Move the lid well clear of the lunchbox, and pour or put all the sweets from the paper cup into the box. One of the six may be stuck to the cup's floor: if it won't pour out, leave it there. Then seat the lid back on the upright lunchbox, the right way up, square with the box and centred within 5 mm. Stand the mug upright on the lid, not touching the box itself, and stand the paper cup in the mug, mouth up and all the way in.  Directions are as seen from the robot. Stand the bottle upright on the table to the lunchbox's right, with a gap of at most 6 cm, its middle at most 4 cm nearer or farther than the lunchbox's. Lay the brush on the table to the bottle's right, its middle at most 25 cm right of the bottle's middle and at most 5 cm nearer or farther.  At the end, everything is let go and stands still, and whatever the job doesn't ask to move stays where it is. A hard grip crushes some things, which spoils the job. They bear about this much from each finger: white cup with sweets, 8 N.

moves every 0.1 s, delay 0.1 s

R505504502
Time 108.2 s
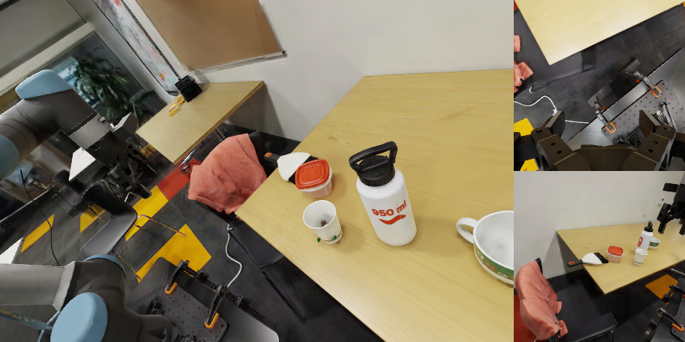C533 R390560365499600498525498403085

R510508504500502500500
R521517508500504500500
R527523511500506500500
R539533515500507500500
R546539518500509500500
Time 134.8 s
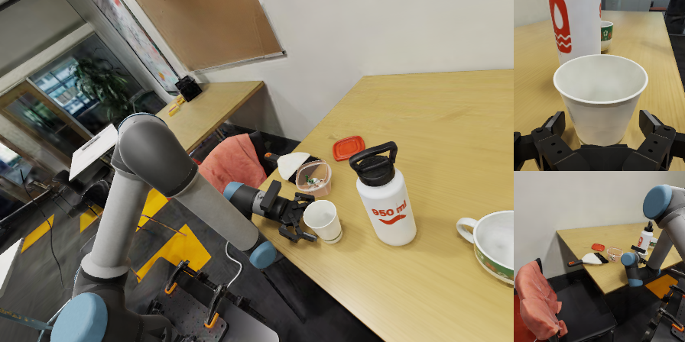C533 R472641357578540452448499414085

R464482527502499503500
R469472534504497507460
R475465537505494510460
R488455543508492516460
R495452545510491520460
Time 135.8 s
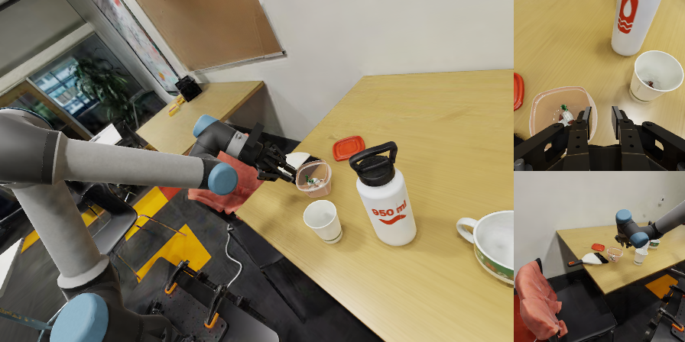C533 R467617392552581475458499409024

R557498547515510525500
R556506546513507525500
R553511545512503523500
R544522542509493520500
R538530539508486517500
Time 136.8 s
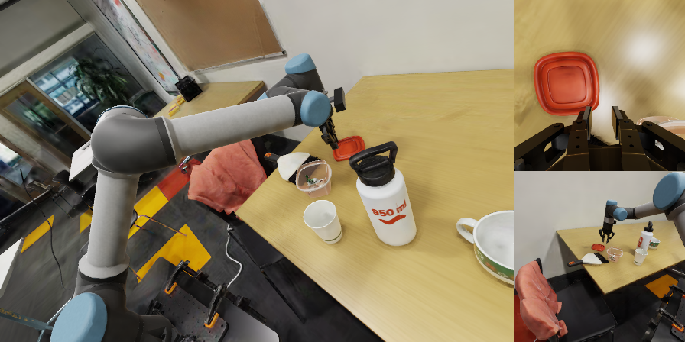C533 R502633425501600500477500403024

R502503503
hold
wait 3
R502503500
R504507500
R508515499
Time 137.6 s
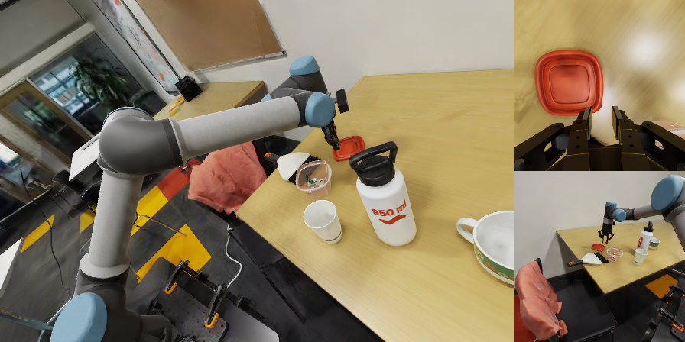C533 R503636425499600500480500402024

R510520499500499499500
R512525498
R512526498
R511524498500499500500
R509520499
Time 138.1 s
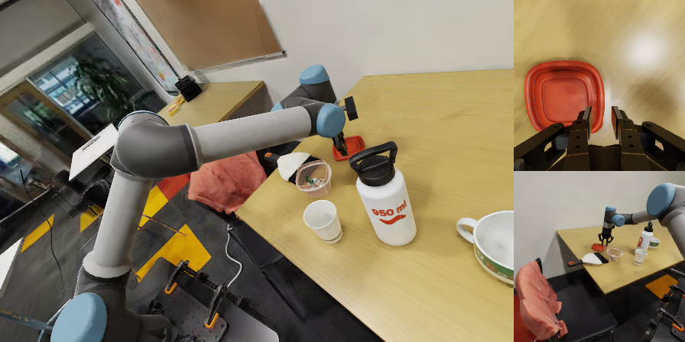C533 R507645425500600500481500402024

R505513500
R503508500
R501504500
R501503500
hold
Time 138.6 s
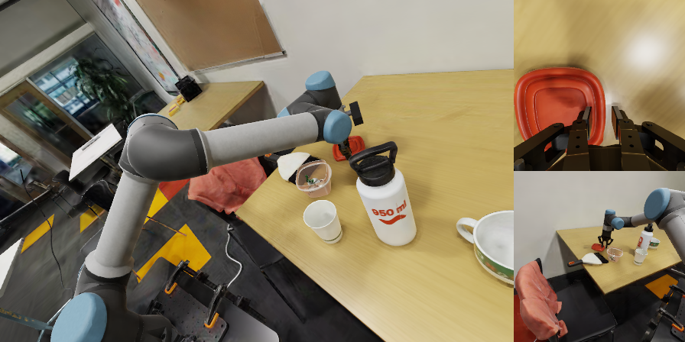C533 R509650424500600500482500402024

hold
R500501500500500500476
R500501500500500500476
R500501500500500500477
R500501500500500500490
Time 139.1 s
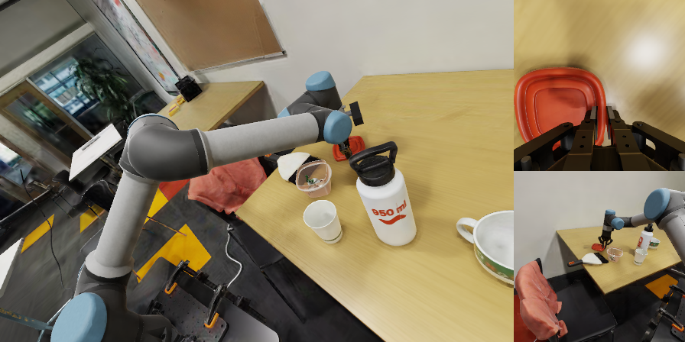C533 R509650425500600500482500402010

R500501500500500500490
R500501500500500500490
R500497500
R499494500
R499485500
R500476500
R500461500
R500452500
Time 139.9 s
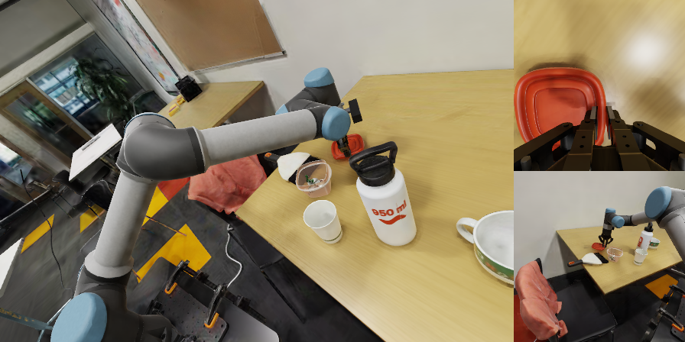C533 R508646424499600500482500402010

R495446495
R490448489
R479456479
R472465472
R461478461500499500490
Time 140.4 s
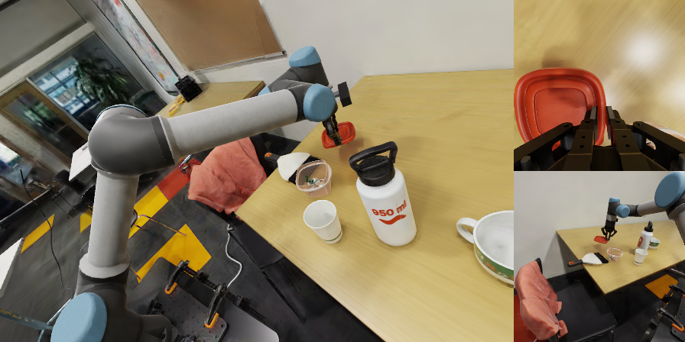C533 R503627419499600500482500402010

R455486455
R451493452
R452494453
R459494460
R465494465
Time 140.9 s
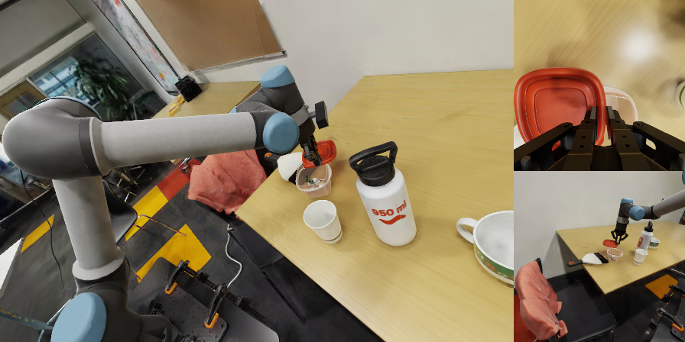C533 R483624400499600500483500401010

R477495477
R483496483
R492496493
R496496496
R500496500
